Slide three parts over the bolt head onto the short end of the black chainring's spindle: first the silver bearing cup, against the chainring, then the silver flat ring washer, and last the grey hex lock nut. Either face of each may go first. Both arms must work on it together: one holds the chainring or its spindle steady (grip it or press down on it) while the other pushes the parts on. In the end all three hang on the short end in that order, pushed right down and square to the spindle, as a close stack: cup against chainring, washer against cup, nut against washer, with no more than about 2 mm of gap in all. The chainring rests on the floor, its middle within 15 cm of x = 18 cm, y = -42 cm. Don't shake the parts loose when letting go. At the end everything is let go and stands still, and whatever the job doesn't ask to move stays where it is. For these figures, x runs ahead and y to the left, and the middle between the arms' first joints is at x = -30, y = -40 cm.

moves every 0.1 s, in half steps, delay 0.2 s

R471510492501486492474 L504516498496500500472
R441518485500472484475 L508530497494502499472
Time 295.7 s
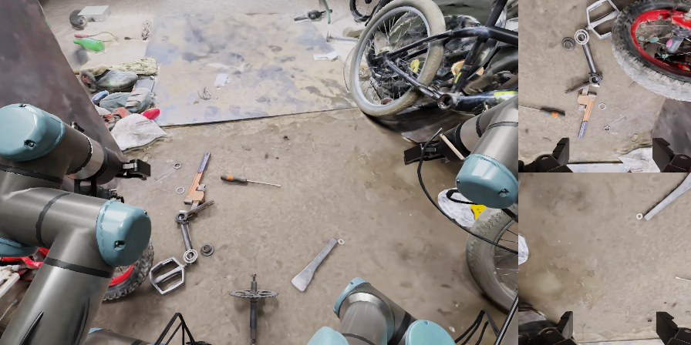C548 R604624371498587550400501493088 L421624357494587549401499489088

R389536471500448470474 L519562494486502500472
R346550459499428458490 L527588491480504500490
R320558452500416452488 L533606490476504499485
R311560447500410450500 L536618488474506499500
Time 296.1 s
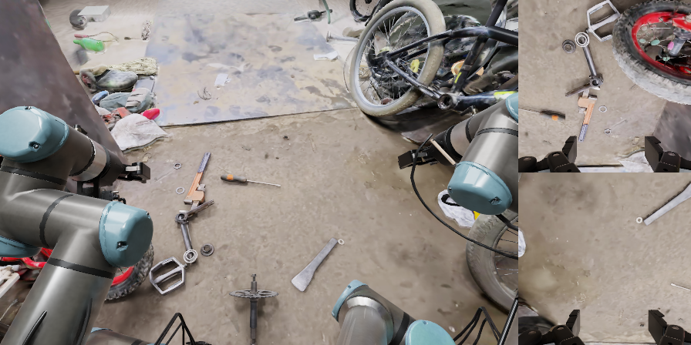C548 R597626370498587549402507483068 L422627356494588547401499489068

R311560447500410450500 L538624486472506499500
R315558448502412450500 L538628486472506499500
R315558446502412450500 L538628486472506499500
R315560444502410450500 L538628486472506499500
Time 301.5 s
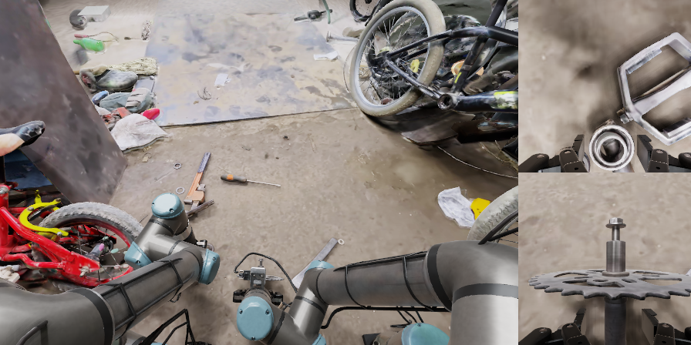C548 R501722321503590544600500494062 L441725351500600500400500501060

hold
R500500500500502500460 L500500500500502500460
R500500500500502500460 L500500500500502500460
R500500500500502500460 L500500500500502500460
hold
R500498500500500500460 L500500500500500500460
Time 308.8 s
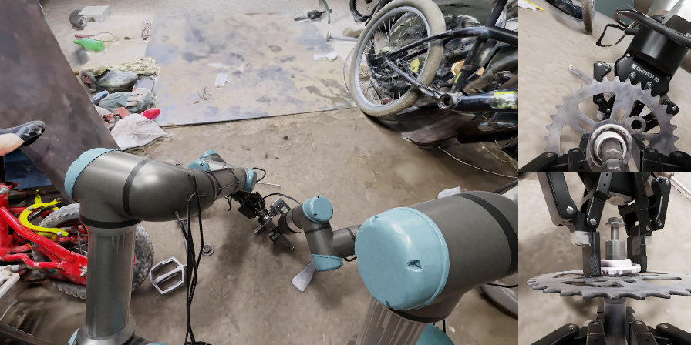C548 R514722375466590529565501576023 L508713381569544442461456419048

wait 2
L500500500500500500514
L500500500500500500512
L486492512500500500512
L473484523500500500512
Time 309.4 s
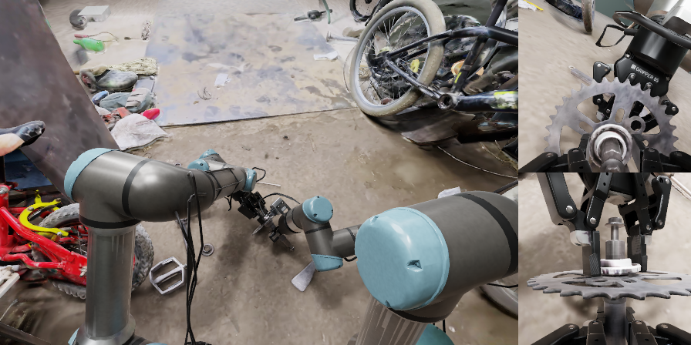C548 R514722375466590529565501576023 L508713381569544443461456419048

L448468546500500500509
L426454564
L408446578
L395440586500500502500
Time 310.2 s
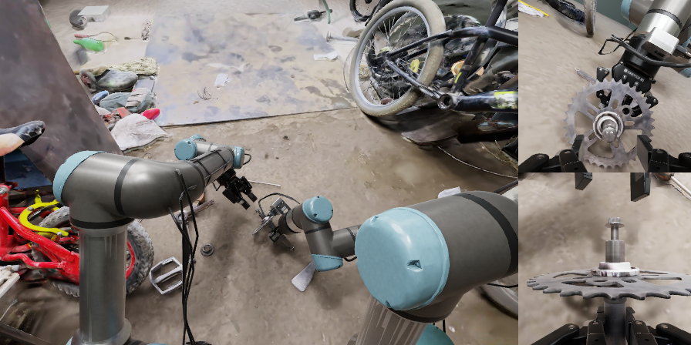C548 R514722375466590529565501576023 L493704394568546443462456419060

L277498600556500567500
L266504603563500576500
L260506604567498581500
L258506604569498581500
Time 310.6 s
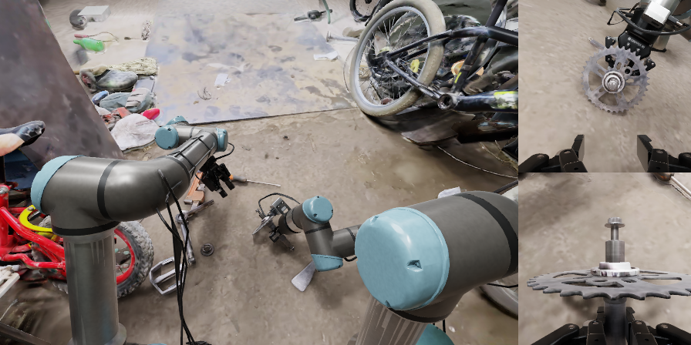C548 R514722375466590529565501576023 L469702405556568452469463412060

L256508602569498581500
L258508602569498581500
L292532588560498570500
L326556572549498558500
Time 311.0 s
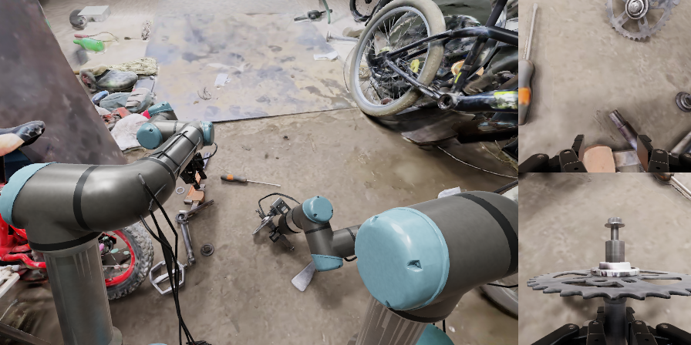C548 R514722375466590529565501576023 L441704417529593475478481404060

L381568548533498540500
L426574529521498525500
L460558515510500513500
L479544506505500507500
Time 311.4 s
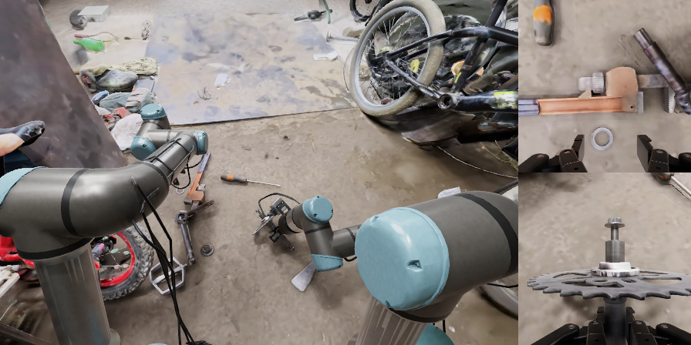C548 R514722375466590529565501576023 L419709426504600497482497402060

L490526503
L496516502
L498510500
L498508500
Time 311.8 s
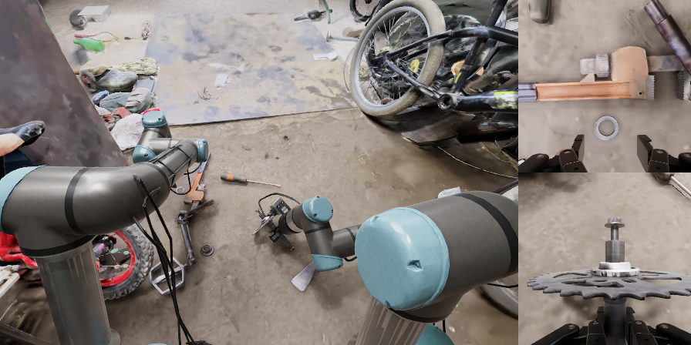C548 R514722375466590529565501576023 L416714428500600500482500402060

L498506500
hold
hold
hold
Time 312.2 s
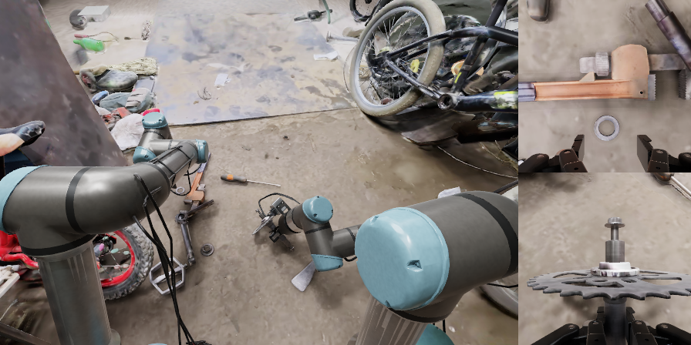C548 R514722375466590529565501576023 L415715428500600500482500402060

hold
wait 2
L502510502498500500485
L502522504498498500485
L501544506498498498485
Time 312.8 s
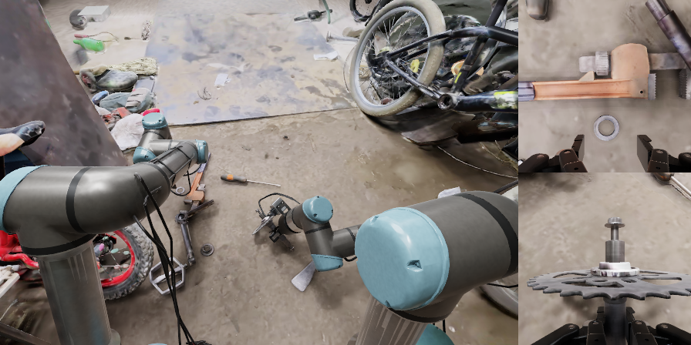C548 R514722375466590529565501576023 L415716428500600500482500402060

L501564506
L501572506
L502576502
L502562500
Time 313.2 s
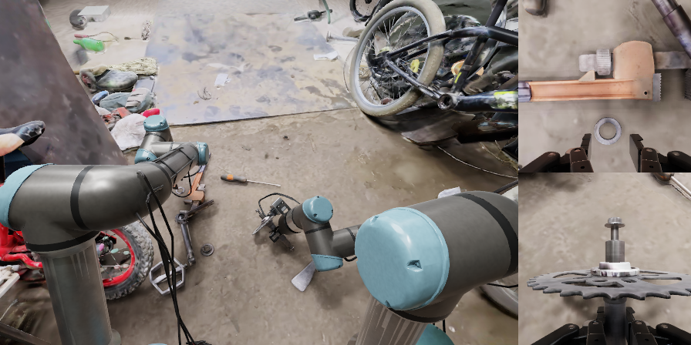C548 R514722375466590529565501576023 L415720428500600499482499402045

L500546500
L500532500
L500522500
L500514498
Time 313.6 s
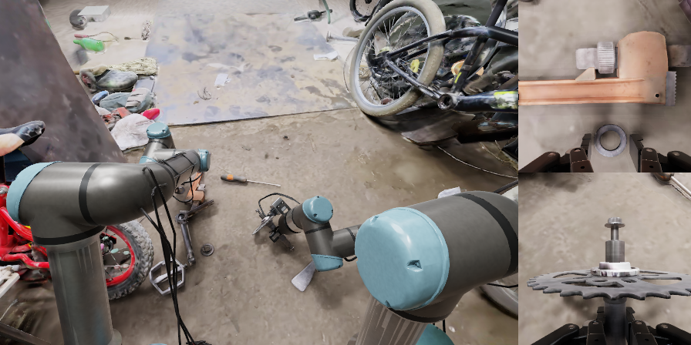C548 R514722375466590529565501576023 L415728429500600499482500402045

L500508498
L500504498
hold
hold
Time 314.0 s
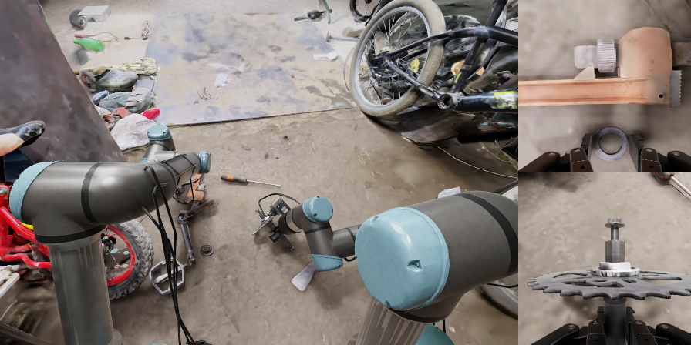C548 R514722375466590529565501576023 L415729429500600499482499402045

hold
L500504500
L500504502
L500504502
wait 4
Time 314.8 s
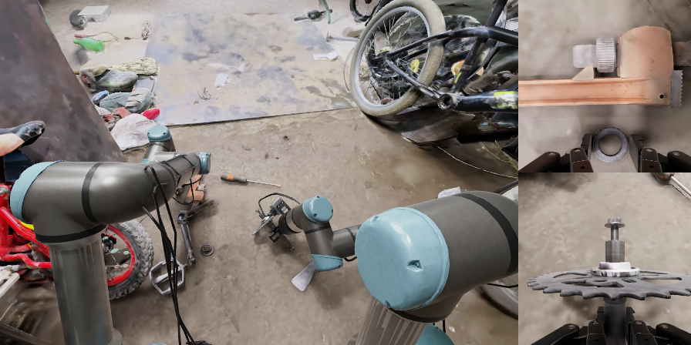C548 R514722375466590529565501576023 L415730428501600499483499402045

L500500500500500500460
L500500500500500500460
L500500500500500500460
hold
L500498498500500502462
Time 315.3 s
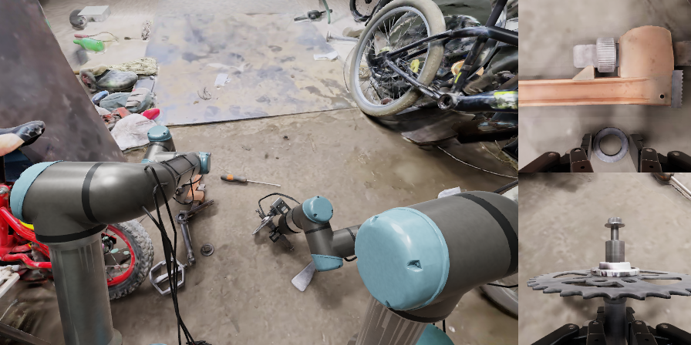C548 R514722375466590529565501576023 L415730429501600500483500402042

L500498498500500502462
L500498498500500502462
hold
hold
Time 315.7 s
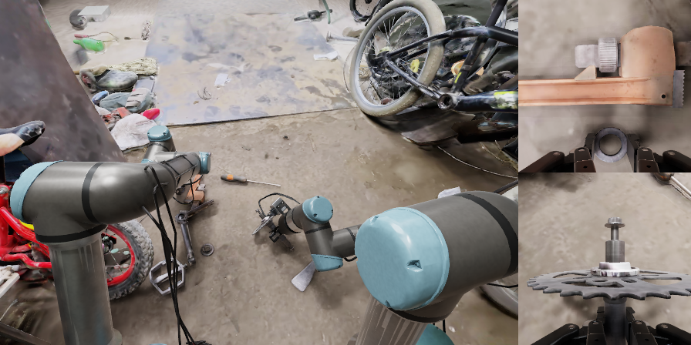C548 R514722375466590529565501576023 L415730429501600500483500402038

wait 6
L500476498
L500456498
L502414498
L502374502
L536354488491500487490
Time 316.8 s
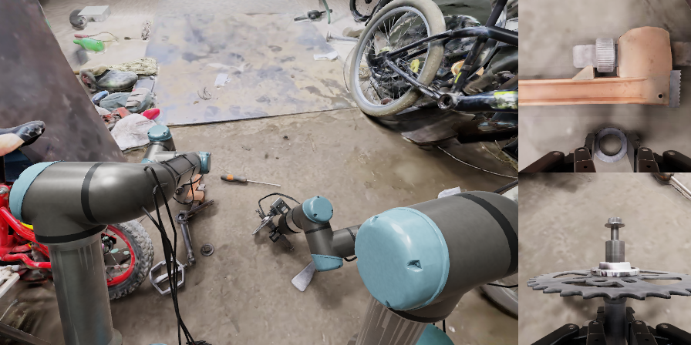C548 R514722375466590529565501576023 L415729428500600499483499402038

L568344474481500476490
L625372450465500458490
L670400430452500444490
L704426414444500433490
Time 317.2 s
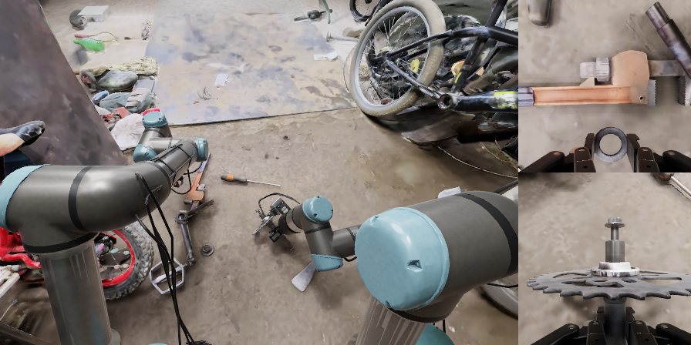C548 R514722375466590529566501576023 L418714427504600496483497402038

L723442406438500426490
L733454401435500422490
L738460400433500419490
L737462401433500419490
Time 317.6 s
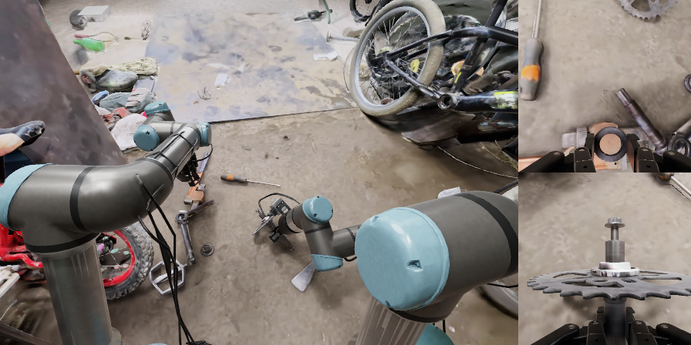C548 R514722375466590529566501576023 L441704417530592474479480404038

L735464401433500421490
L713478407444500433490
L692494412452500444490
L654514422468498462490
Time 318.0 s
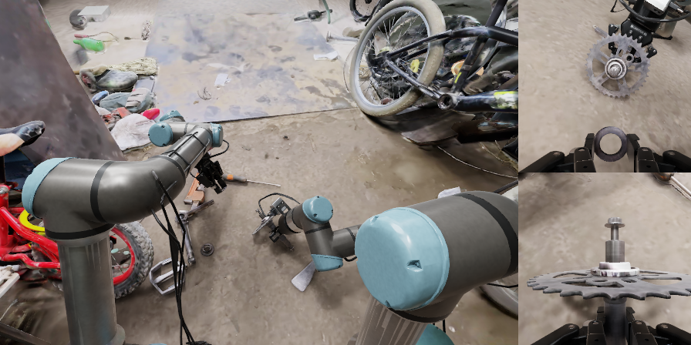C548 R514722375466590529566501576023 L469700405557566451469462413038

L624534426479498475490
L592538440488500486490
L568540450495500493490
L544528465
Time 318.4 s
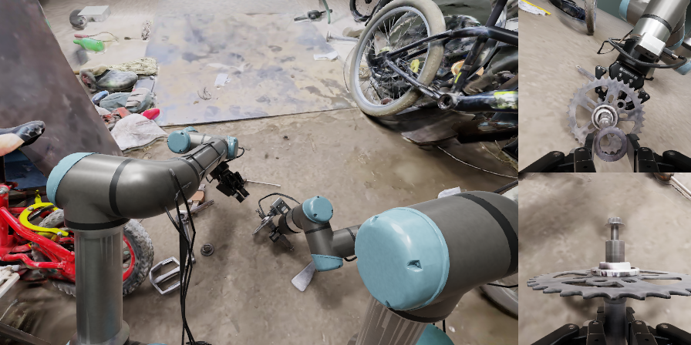C548 R514722375466590529566501576023 L489701395568546443462456419038

L527518479
L516506488
L509500495
L504496497
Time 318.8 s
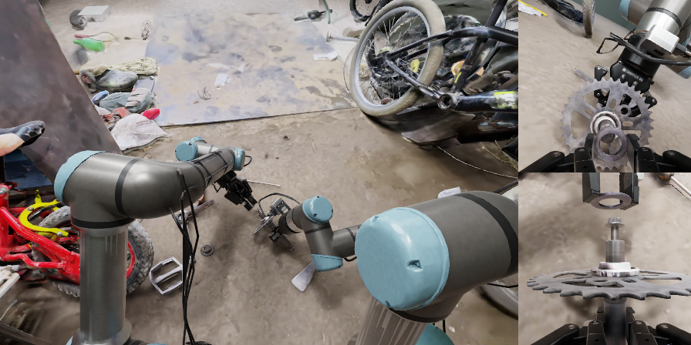C548 R514722375466590529566501576023 L495706390569544442461455420038

L504496498
L502496498
L502496500
hold
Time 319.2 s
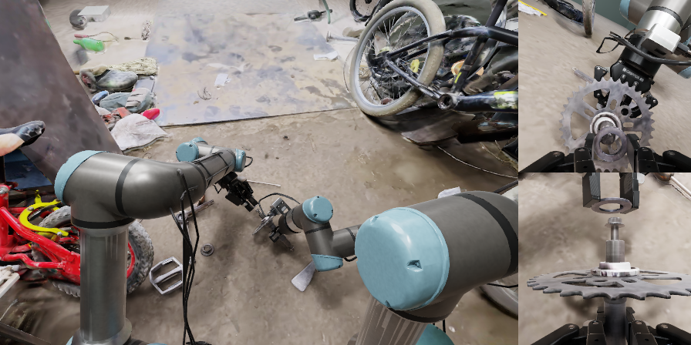C548 R514722375466590529566501576023 L496706390569544442461455420038

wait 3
L500502500
L502504500
L506506499
L508510497
L513512493
L513514490
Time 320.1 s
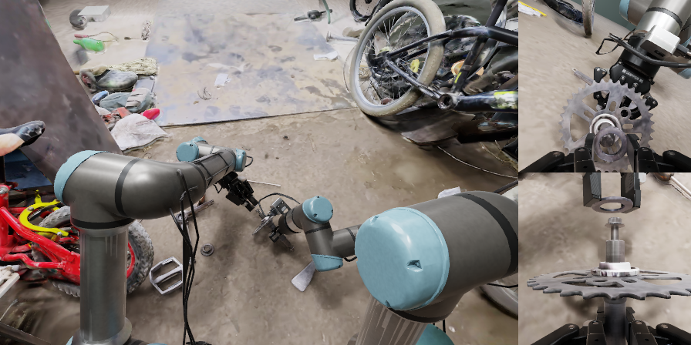C548 R514722375466590529566501576023 L497705390568544442461455420038

L514516488
L516516486
L518516484
L520516480
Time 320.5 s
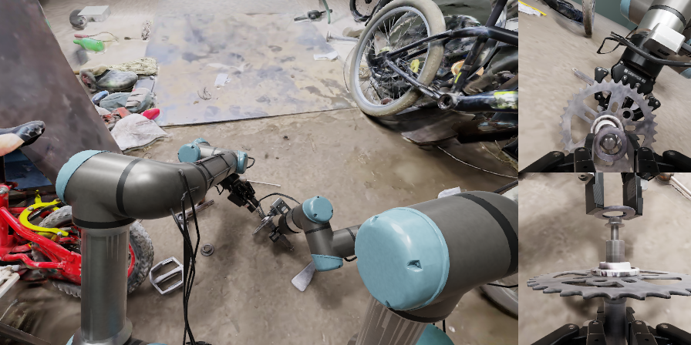C548 R514722375466590529566501576023 L498707389569544442461455420038

L525518479
L527518477
L527518475
L527518475
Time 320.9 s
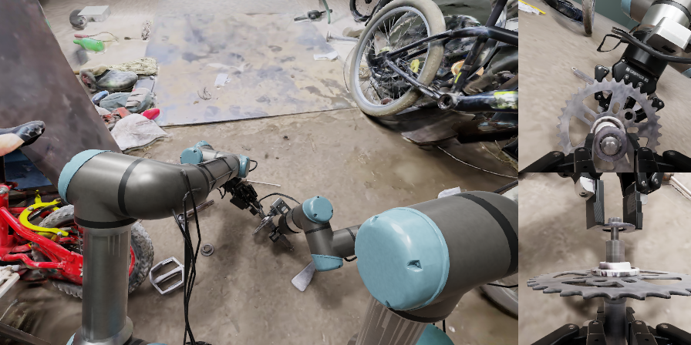C548 R514722375466590529566501576023 L501709387568544442461455420038

L523516479
L518514482
L514510488
L509508491
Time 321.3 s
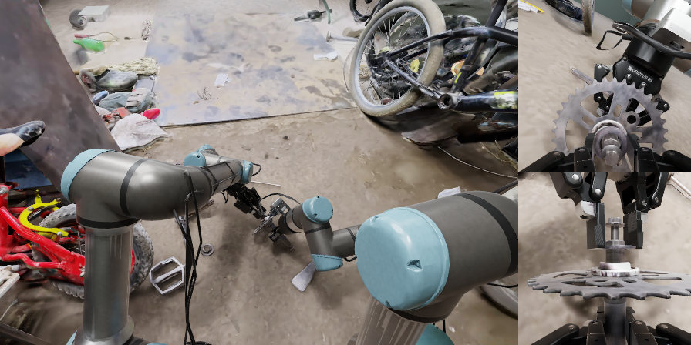C548 R514722375466590529566501576023 L504711384568544442461455420038

L507506493
L505504495
L502502496
hold
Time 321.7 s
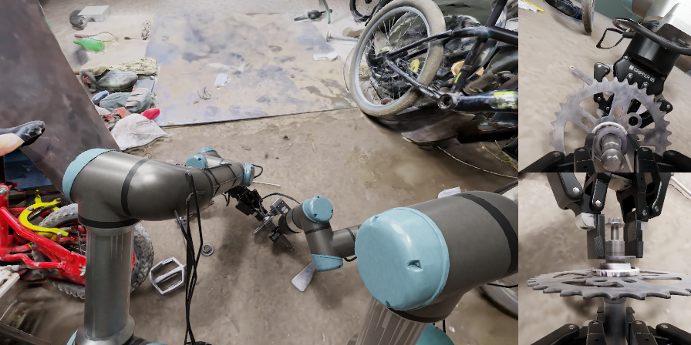C548 R514722375466590529566501576023 L505711383568544442461455420038

hold
hold
L500500500500500500516
L500500500500500500516
L486492512500500500516
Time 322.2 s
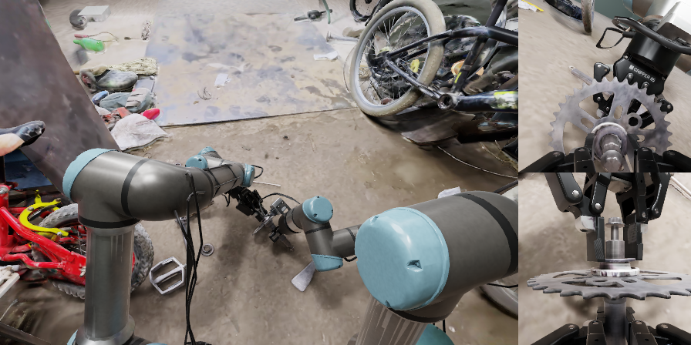C548 R514722375466590529566501576023 L505712383568544442461455420038

L473482523500500500516
L446466546500500500513
L422452565
L397446584502500502500
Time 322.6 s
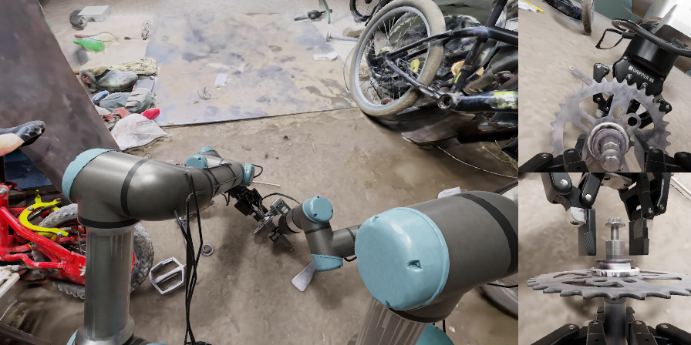C548 R514722375466590529566501576023 L504711384568544442461455420054

L382442597503500504500
L355454614516502514500
L335466629529504526500
L314484643542506537500
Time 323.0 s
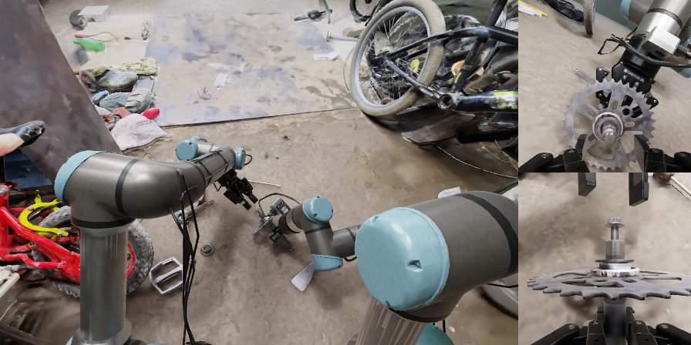C548 R514722375466590529566501576023 L494704393568545442461456419054

L301496651549508544500
L292506658554508551500
L287510664558508553500
L283512665560510555500
